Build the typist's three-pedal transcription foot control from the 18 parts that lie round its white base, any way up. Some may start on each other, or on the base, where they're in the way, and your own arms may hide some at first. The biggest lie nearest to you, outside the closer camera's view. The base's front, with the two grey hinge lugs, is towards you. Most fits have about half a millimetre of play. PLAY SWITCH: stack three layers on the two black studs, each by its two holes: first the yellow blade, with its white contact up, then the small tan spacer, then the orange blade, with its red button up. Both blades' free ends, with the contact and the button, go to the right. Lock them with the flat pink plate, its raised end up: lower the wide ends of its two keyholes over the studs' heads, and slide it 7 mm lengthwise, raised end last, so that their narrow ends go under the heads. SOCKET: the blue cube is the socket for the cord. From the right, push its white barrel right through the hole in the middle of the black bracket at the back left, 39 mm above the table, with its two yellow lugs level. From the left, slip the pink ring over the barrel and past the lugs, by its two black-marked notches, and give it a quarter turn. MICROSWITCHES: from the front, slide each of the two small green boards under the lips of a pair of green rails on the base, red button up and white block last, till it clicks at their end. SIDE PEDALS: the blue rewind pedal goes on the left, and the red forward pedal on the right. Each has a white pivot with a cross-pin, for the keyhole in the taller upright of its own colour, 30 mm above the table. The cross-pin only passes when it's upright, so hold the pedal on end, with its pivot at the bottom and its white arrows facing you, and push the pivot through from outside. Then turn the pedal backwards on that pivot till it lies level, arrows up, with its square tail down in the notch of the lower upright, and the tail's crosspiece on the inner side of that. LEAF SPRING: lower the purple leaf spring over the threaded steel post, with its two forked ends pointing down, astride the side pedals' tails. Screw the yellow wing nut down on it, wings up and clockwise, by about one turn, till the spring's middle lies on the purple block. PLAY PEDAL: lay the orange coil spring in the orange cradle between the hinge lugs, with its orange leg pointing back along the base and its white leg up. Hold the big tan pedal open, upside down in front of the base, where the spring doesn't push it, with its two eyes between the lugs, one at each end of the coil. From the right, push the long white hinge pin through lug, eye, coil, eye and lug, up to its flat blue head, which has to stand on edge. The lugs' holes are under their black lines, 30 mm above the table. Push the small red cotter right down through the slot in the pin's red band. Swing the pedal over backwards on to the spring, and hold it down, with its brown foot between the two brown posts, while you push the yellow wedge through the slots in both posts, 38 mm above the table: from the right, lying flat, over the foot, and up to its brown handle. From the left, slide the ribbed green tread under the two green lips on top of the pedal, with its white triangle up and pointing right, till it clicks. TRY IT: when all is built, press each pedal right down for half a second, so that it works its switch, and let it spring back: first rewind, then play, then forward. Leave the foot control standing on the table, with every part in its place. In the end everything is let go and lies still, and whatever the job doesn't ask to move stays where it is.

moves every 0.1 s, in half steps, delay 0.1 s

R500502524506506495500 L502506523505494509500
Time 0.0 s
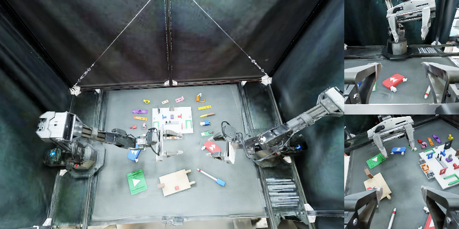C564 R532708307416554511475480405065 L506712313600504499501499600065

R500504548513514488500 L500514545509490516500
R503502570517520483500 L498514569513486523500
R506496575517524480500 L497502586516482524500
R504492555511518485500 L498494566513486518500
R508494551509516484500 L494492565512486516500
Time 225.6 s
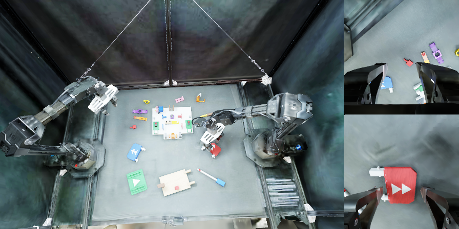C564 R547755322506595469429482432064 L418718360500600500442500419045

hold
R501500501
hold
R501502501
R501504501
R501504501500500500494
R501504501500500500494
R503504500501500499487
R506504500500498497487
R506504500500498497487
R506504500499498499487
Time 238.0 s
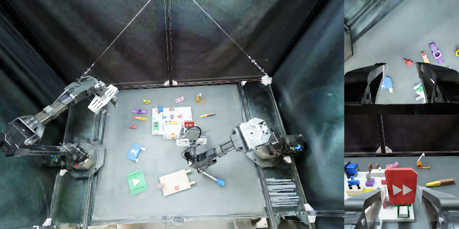C564 R515741348497525597400499497052 L418718360500600500442500419045

hold
R500496497501500501500
R497490494504498502500
R496488493
R495486494504498504500
R493488495
R500500500500500500500
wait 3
R506498500
R510496499501500499500
R514492498
R513494496501498501500
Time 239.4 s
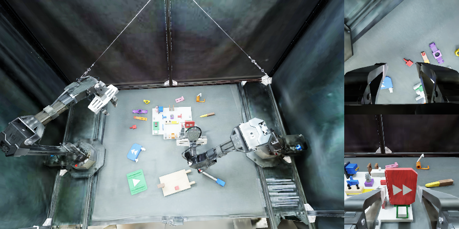C564 R516740348498524597400500497052 L418718360500600500442500419045

R509494495501496504500
R505492493503496506500
R503494495501498507500
R496494493500498506500
R492496494
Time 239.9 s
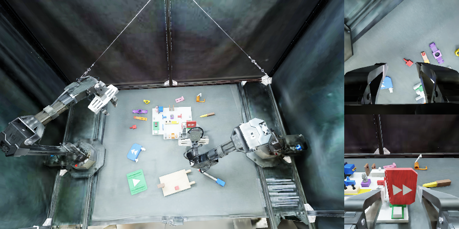C564 R518741349497523597400500497052 L418718360500600500442500419045

R492498494
R490500495
R489500497
R489498497
R489500497
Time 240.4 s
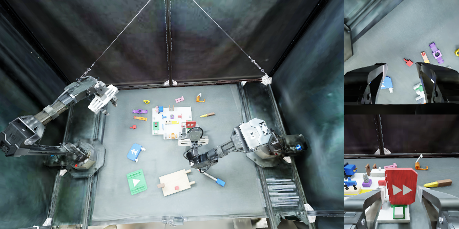C564 R517741349497523597400499497052 L418718360500600500442500419045

R487500498
R489500499
R490500501
R490500501
R487498501501500501500
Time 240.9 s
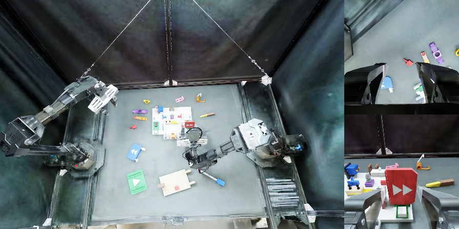C564 R516741348496523597400499496052 L418718360500600500442500419045

R500500500500500500500
R500500500
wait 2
R499496496
R496492493500498503500
R496488490
R496484490500498506500
R493482490500498508500
R493486490500498506500
R491490492
R491490492500500503500
R489492494
R500500500500500500500
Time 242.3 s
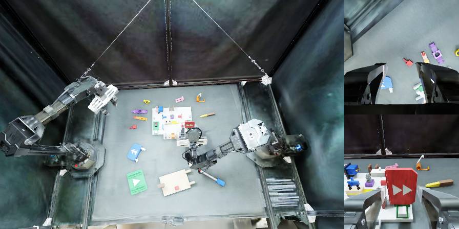C564 R516740348497522597400499497052 L418718360500600500442500419045

hold
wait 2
R506498500
R510494499
R514492498500500497500
R510490496
